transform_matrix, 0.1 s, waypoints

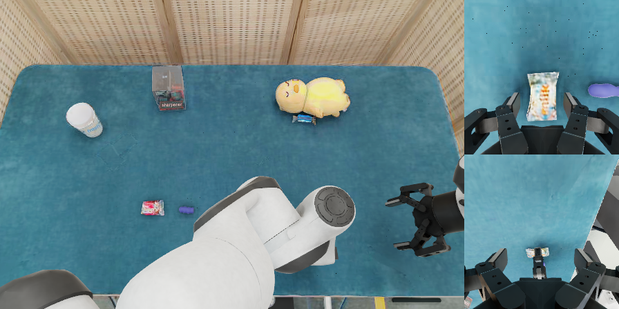R 364 -400 151, -6 50 -86, -100 1 8, 85. L 362 -209 27, 0 0 -100, -5 100 0, 56. Camera 255 -50 858, 36 2 -93, 1 -100 -2
right matrix: -0.045 -0.997 -0.064 0.364 -0.865 0.007 0.501 -0.400 -0.499 0.078 -0.863 0.151; gripper: 0.085
left matrix: -0.999 -0.051 0.001 0.362 -0.051 0.999 -0.002 -0.209 -0.001 -0.002 -1.000 0.027; gripper: 0.056

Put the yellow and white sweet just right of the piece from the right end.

right matrix: -0.047 -0.997 -0.065 0.364 -0.866 0.009 0.500 -0.400 -0.498 0.080 -0.864 0.151
left matrix: -0.999 -0.052 -0.004 0.365 -0.052 0.999 0.003 -0.194 0.004 0.003 -1.000 0.091; gripper: 0.057
